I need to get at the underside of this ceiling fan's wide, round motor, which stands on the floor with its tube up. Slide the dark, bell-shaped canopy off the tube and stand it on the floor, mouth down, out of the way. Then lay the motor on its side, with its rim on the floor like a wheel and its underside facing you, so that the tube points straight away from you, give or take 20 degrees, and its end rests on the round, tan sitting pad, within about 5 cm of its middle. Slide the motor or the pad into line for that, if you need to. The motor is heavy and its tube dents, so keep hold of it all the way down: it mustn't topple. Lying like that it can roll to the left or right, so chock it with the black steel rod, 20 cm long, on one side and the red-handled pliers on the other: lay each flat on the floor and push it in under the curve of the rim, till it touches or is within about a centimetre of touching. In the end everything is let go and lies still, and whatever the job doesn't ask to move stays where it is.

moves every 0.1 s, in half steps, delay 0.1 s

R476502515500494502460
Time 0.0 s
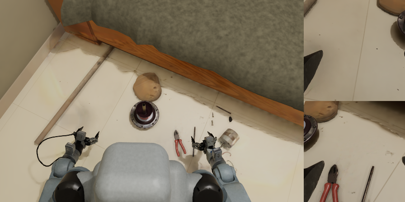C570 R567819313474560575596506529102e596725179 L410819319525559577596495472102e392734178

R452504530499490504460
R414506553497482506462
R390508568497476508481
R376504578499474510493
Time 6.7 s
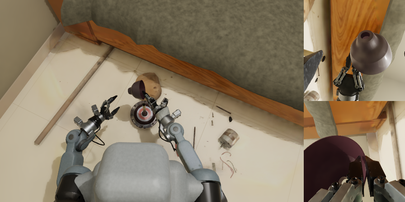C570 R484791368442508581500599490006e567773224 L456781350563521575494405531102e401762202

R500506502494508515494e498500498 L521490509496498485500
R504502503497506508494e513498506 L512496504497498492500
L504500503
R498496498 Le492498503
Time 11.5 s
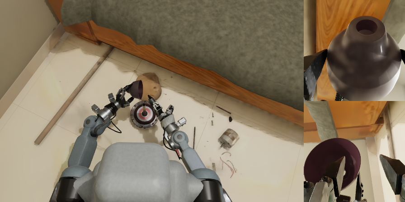C570 R494794359444509582507600494049e575768216 L474784367568515572488406532091e399769225

R498528473522486455500 L421574519522516543490e413458543
R499534476523486453500 L437570520522516543490e417456547
R497532477522486455500 L450572513522518545490
R499532478522486455500 L452572514522518543490
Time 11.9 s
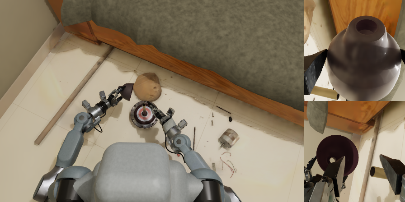C570 R494800353440515579539591512049e584764216 L461797370570524567519403515091e385762232

R499534476523486453500 L449570515522516543490e449462546
R499534476523486453500 L447570515520516543490e449458548
R499534478522486455500 L448570513522518545490
R499532478522486455500 L449570515522516543490
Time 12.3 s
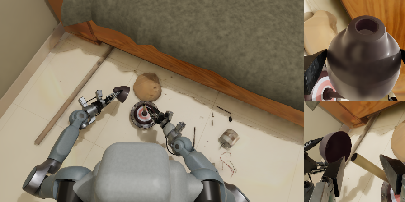C570 R494806349439523576565569531049e590761219 L452810372569534563548413494091e377756240

R501534478523486453500 L447568517522516543490
R501532476523486453500 L447568517522516543490
R499530476522488455500e508494501 L445566519522516543490
R497530475524486455500e504496499 L445568517522516543490
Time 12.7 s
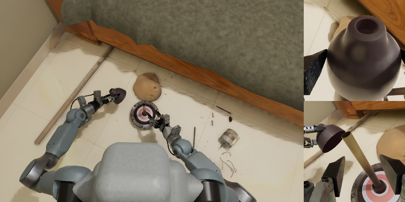C570 R495813345441531575580537548049e594759221 L442823375565544562570434473091e374753246

R497528477519488462500 L443566516522516543490
R501528480515490466500 L445566515522518543490
R500520488511494475500 L445566515522518543490
R499512492508496485500 L443566516524516544490
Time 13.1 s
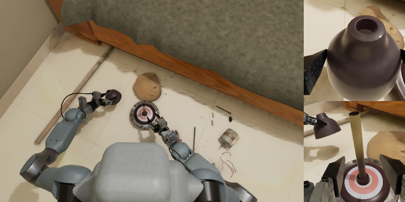C570 R494817341444536575582508557049e595758221 L432836378558553562582465454091e374752252

R501508496503498492500 L449580515523514539490
R500504498 L454596514519514537490
L467592508511508524490
L475578505504502513490
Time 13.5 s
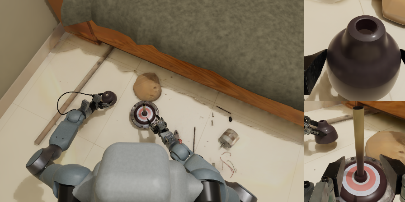C570 R494819340445537575581503558049e595758221 L424852381550557565581494442091e378754258

L484560502
L490544503
L490526503
L492518503
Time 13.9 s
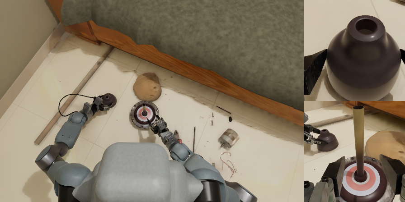C570 R494819340445537575581503558049e595758221 L423862382549558565581498441091e385758263

L492512499
L495510495
L495510493
L495510493
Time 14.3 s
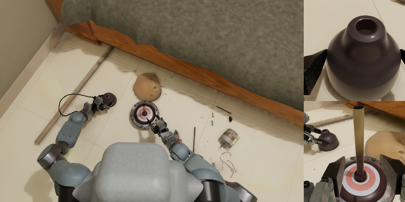C570 R494819340445537575581503558049e595758221 L423863383549557566581498441091e386759264

L495510493
L495510493
L495510493
L495510493
R500500500500500500486 L497506495498500502514
R500500500500500500486 L500500500498500502512
R487506520500500500490 L495482493498500502510
R474514539 L489456492
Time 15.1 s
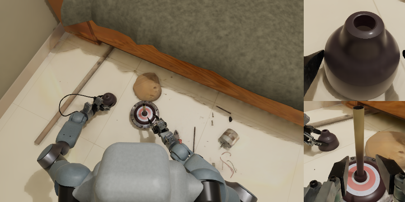C570 R494819340445537575581502558037e594759222 L423863382549559565581498441100e385758263

R462518553 L484426482
R462522557 L494404473498500498500
R469518548 L522414475492502497500
R479516535 L549434482486504496500
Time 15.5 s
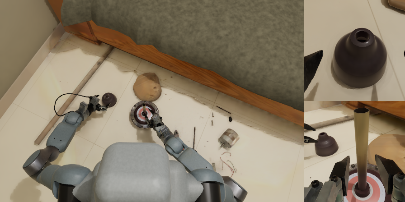C570 R487822350445536575581503558036e587765228 L420851377548561564582497442101e375752256

R487514520 L554456489488504496500
R490510513 L533468498492504497500
R495506505 L514482504
R498504502 L501488506
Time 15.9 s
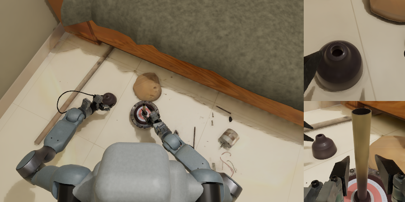C570 R484823354445536575581502558036e584767232 L428844374551565557580490441101e371748254

L495494503
L495496503
L495496503e503504494
L497496504e503504494
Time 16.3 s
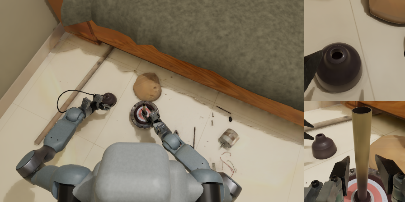C570 R484824354445537575581502558036e583767232 L428843374551565557580490440101e371748255

L500498502
hold
hold
R500500500500500500463 L513504496494500499460
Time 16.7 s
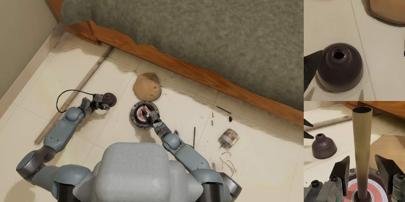C570 R484824354445537575581502558036e583767232 L428843375551565557580490441101e371748254

R500500500500500500463 L523506491490500499460
R500500500500500500474 L544510486482504498460
R500500500500500500484 L555516479474504496460
R500496486500500500484 L563514480472504496460
